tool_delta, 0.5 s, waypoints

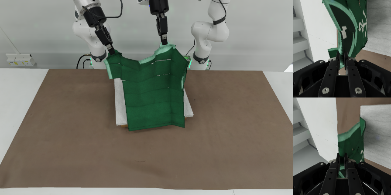R -132 440 550, 43 69 -58, 3 63 77, 12. L 80 424 593, 19 73 -66, -2 67 74, 11. Camera 880, 1 81 59, 100 -2 0

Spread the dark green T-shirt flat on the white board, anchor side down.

R527667485479496492489 L510669486478498494489
